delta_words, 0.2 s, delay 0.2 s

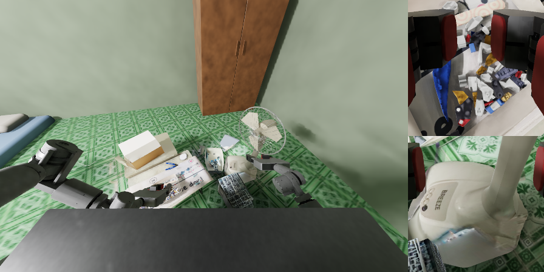R 421 799 559, 2 68 73, 100 -2 -2, 106. L -300 877 349, 12 80 59, 99 -6 -12, 43. Base. Camera 952, -1 70 71, 100 1 0

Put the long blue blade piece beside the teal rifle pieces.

R right 0 L left 11 down 1 away 3 tipleft 2 close 9 B500500500
